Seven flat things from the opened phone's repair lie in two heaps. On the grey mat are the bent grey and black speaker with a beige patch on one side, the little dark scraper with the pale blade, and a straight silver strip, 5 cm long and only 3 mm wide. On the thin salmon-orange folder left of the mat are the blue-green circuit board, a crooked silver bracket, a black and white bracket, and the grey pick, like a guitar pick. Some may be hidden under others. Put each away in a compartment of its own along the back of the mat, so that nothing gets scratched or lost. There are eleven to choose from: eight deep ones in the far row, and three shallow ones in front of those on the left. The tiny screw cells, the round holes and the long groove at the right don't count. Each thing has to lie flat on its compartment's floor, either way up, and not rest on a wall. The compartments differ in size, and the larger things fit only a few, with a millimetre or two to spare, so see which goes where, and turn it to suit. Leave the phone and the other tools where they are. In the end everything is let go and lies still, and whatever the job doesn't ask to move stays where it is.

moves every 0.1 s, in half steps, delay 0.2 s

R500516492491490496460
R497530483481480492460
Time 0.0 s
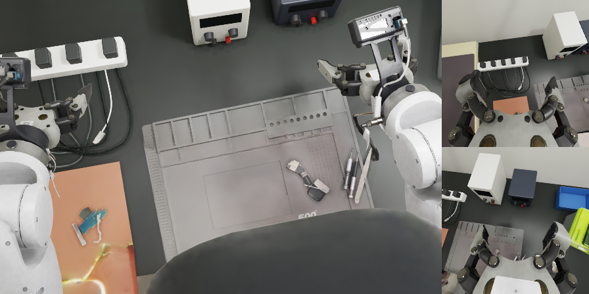C581 R546710323469559574594507534121e584704205 L430700305497553585600500504121e443699182

R503540476481478490460
R500546467482476488460
R500552457480476488460
R498550455480476488460e551486510
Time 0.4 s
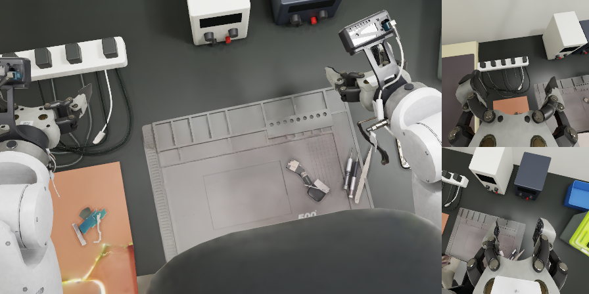C581 R544715319463567564589507545077e587703207 L430700305497553585600500504121e443699182

R497550453480476486463e557482511
R499550451481476482477
R498546449483476483492
R496544448483474484500e550478518
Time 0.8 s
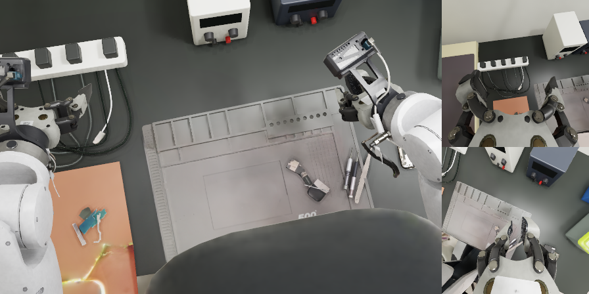C581 R544727307460580544580507560014e597700209 L430700305497553585600500504121e443699182

R496544448483474484500e559472523
R501546449484476479500
R498546449486476479500
R493544450487474481500e537476529
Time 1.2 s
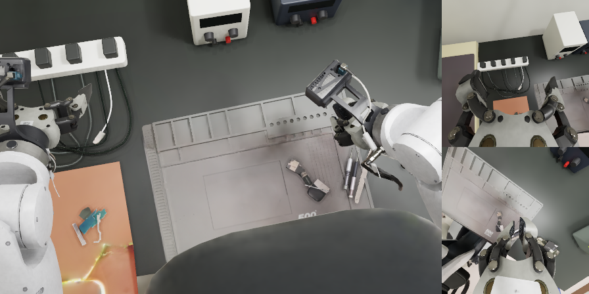C581 R543736296463589526568507573009e605696212 L430700305497553585600500504121e443699182

R495544450487474481500e542472536
R503544452488474477500
R499544451488476477500
R495544452490476480500e512486535
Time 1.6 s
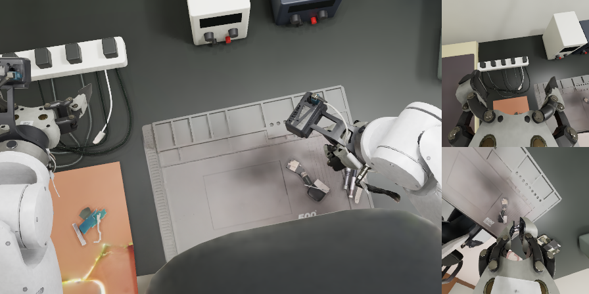C581 R542746284473596511555506583009e611693217 L430700305497553585600500504121e443699182

R493526470494484491500e522478537
R504524478494486487500
R504530476495486485500
R493530472494484489500e503490529
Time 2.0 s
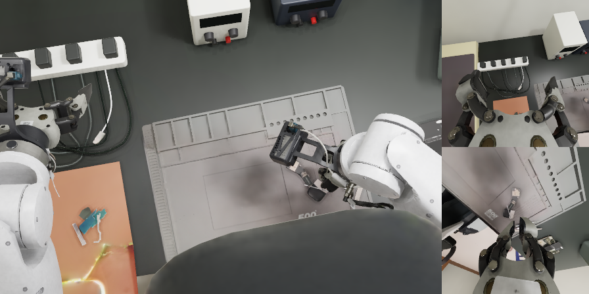C581 R542753276483599502544506590009e613691222 L430700305497553585600500504121e443699182

R495518483497490493500e512482535
R503514494500492492500
R503518494498492491500
R500518490497492493500e501490527
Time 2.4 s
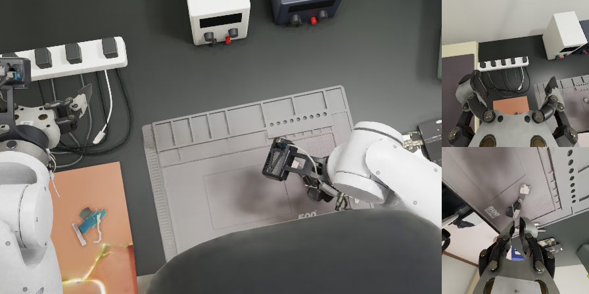C581 R542758271490600498537506593009e613689227 L430700305497553585600500504121e443699182

R498514491499494494500e506484532
R505512497500494492500
R501514496499494494500
R499514494499494496500
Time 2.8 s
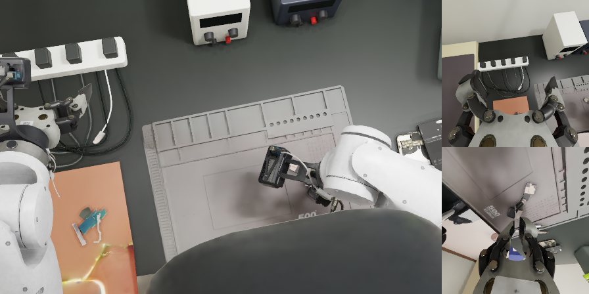C581 R542761269495600496532505594009e613688231 L430700305497553585600500504121e443699182

R499512494499494496500e505484529
R500506498e507482528
R505500505
hold
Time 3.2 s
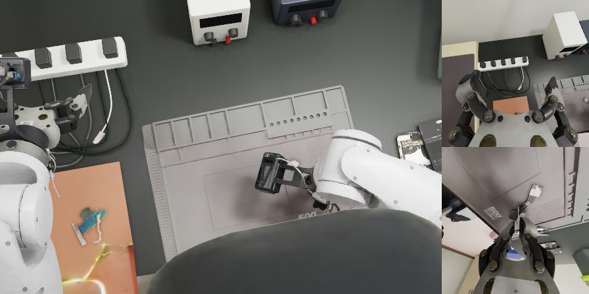C581 R542764268498600495529505596009e612687234 L430700305497553585600500504121e443699182

hold
hold
R500512500
R500520500
R498520498
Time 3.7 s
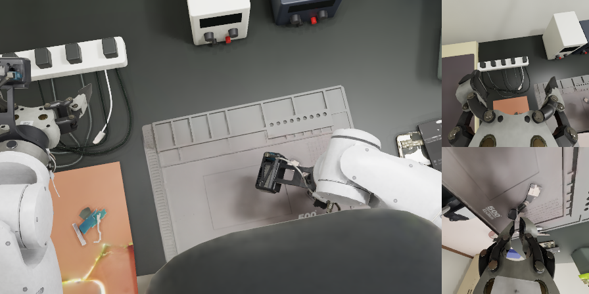C581 R542764268499600495529505596009e613686235 L430700305497553585600500504121e443699182

R496514497e503488519
R496512497e504484523
R503512505
R502514502
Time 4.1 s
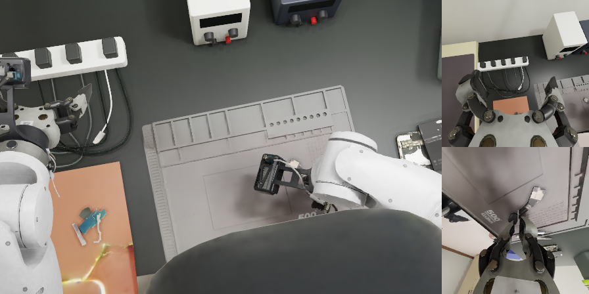C581 R542768268499600495529505596009e612686237 L430700305497553585600500504121e443699182

R500514498
R498508498e501490515
R498504498e501490515
hold
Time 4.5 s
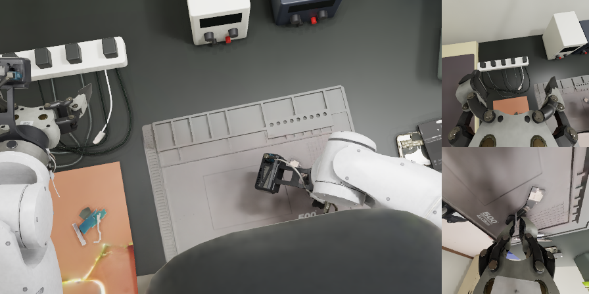C581 R542770268499600495529505596009e612685238 L430700305497553585600500504121e443699182

hold
hold
R500502500500500500490
R500502500500500500490
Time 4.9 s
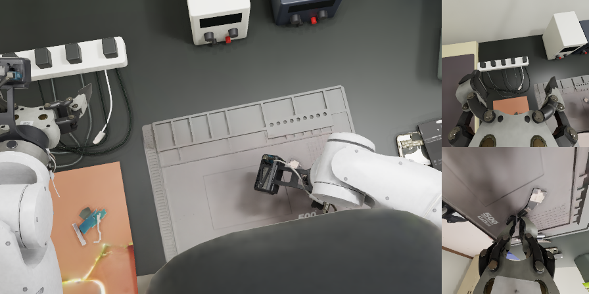C581 R542770268499600495529505596009e612684240 L430700305497553585600500504121e443699182

hold
Re500494508
Re500494508
hold
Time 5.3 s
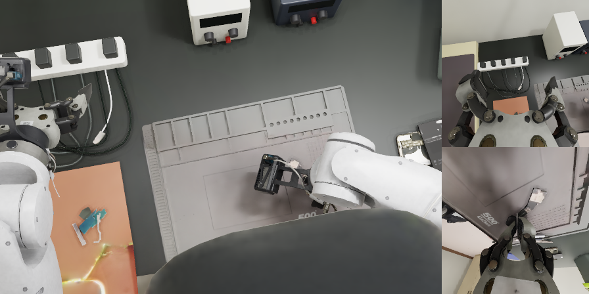C581 R542770268499600495529505596001e612684240 L430700305497553585600500504121e443699182

hold
hold
R500482500
R500466500
R495462526
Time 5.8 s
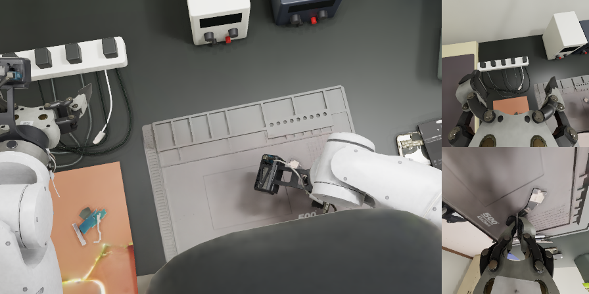C581 R543770268499600495529505596001e613683241 L430700305497553585600500504121e443699182

R494466552502498502499
R496476566e489476545
R495484568502498500499e485476548
R499488571
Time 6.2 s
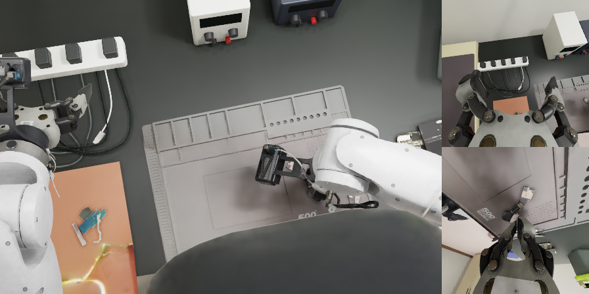C581 R542764273499600494528506596001e613681244 L430700305497553585600500504121e443699182

R493490568
R492494566500498500499
R491494568e472482539
R493498570502498500499e472480539
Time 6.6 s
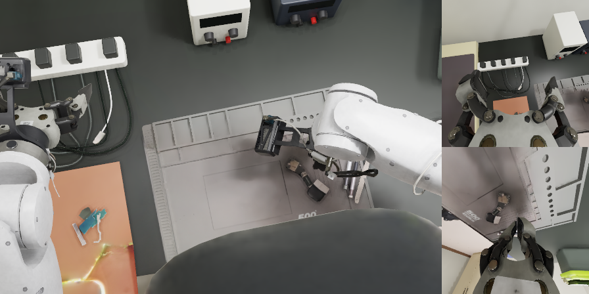C581 R542763284499600495527505596001e609678250 L430700305497553585600500504121e443699182

R495500570
R494504564
R491506555
R493504539500498500499
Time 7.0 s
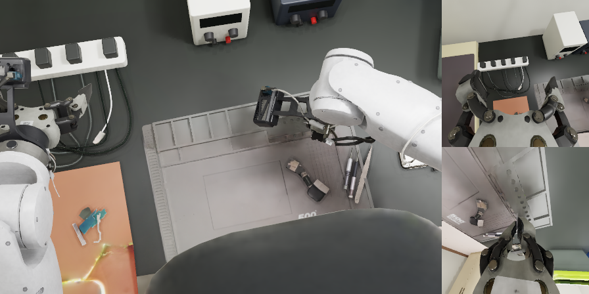C581 R542763299500600495525505597001e603676258 L430700305497553585600500504121e443699182

R494508529e480486521
R495514526e482486519
R499512524
R496510520
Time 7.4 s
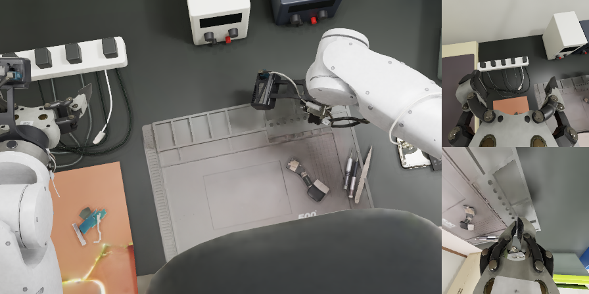C581 R541766307499600494524506597001e598675261 L430700305497553585600500504121e443699182

R495508515
R496508511
R497508507
R497510504
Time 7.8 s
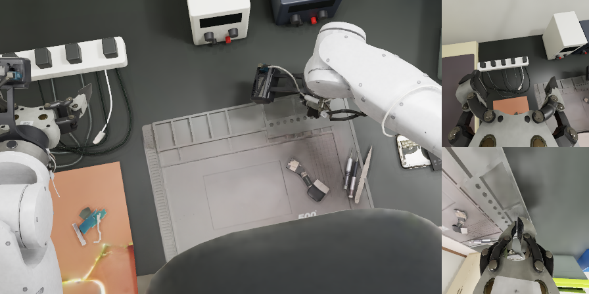C581 R541768310500600494525506597001e594675263 L430700305497553585600500504121e443699182

R498512502
R498508500
hold
hold
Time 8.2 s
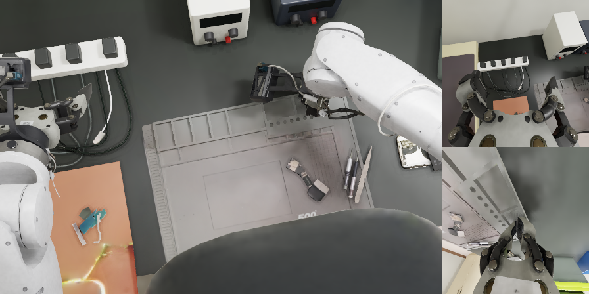C581 R540770311499600495525505597001e593675263 L430700305497553585600500504121e443699182

hold
R498498502502498500514
R498498502502498500507
R500496500
R502496500
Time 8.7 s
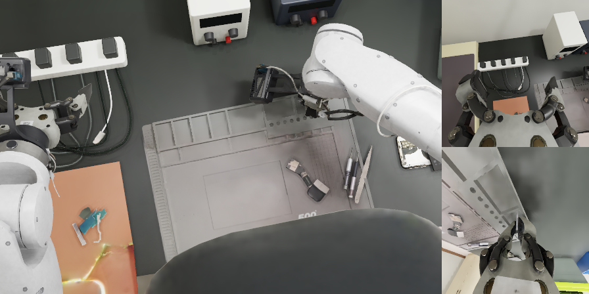C581 R540771311500600495524505597006e593675263 L430700305497553585600500504121e443699182

R502474502
R500452502
R499464506
R499486504
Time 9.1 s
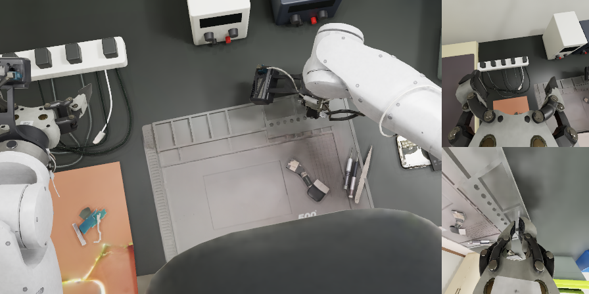C581 R541768310500600495523505597006e594675263 L430700305497553585600500504121e443699182

hold
hold
hold
hold
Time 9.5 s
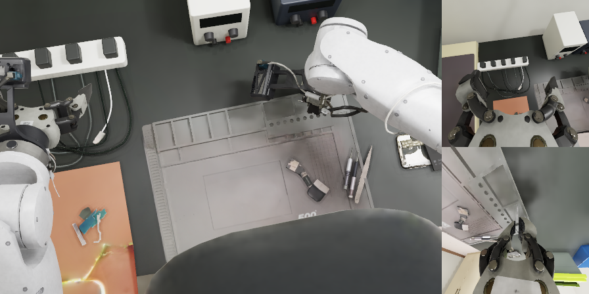C581 R540765311500600496523504597006e596673264 L430700305497553585600500504121e443699182

R495492485500508500523
R491486470500514500523
R483486448500514502514
R482488435500516502500
R481492427498514502500
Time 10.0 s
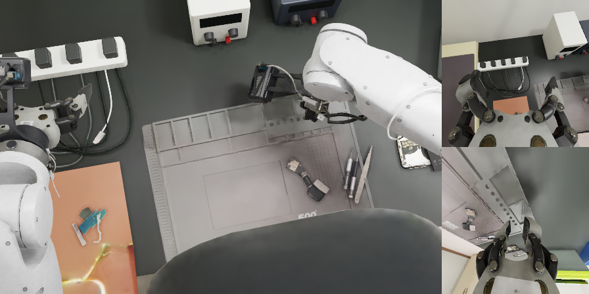C581 R539763308500600496529504596026e597674263 L430700305497553585600500504121e443699182

R481494429498514502500e522496492
R490498457500508500500e514486503
R494500466502504498500
R491500464502510500500
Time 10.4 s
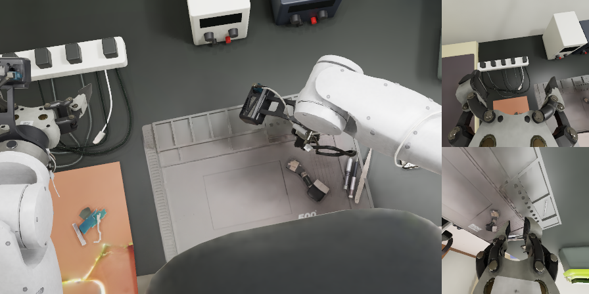C581 R535761294498600495541506591028e602675259 L430700305497553585600500504121e443699182

R488502457500508502500
R495502473
R496504479498504500500e500488508
R496506479e500486512
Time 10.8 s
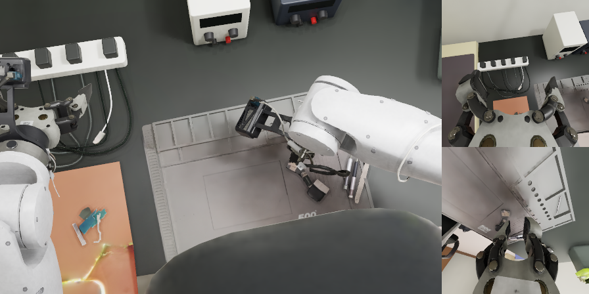C581 R533761287497600496546505589028e604674258 L430700305497553585600500504121e443699182

R497506483502502498500
R497504485
R497504485500502500500
R497506485500504500500
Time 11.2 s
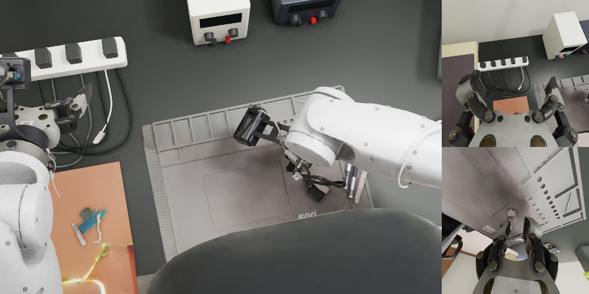C581 R532762283498600495549505587028e604673259 L430700305497553585600500504121e443699182

R496506487e498490510
R495506485500502500500e498488512
R499500496
hold
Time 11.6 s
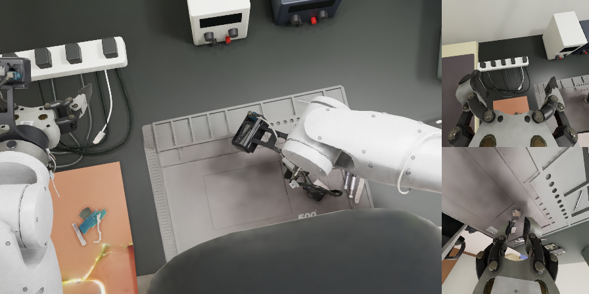C581 R531764280498600495551505586028e604673259 L430700305497553585600500504121e443699182

hold
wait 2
R498512500
R498522500500502500500
R500526498
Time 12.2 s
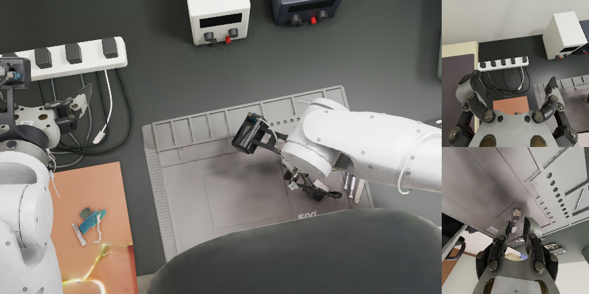C581 R531764280498600496552505586028e604672260 L430700305497553585600500504121e443699182

R500522498
R502514500
R502514500
R502516500
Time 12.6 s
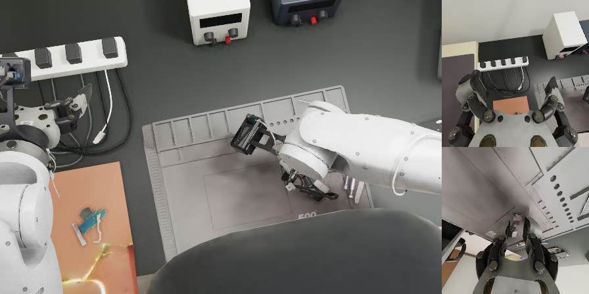C581 R531768280498600496553505585028e603674260 L430700305497553585600500504121e443699182

R500516498e495496507
R500514498e495494507
R502506502
R502502502
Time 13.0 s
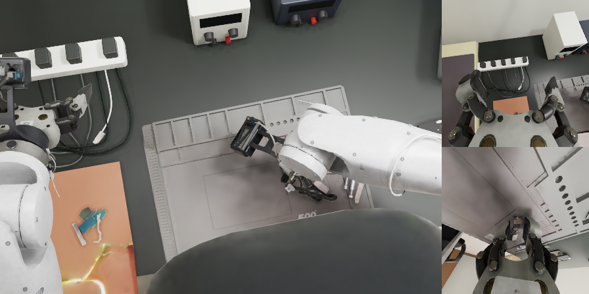C581 R531771279498600495552505585028e602674260 L430700305497553585600500504121e443699182

hold
hold
R500502502500502500488
R500502502500502500488
R500500500500500500493
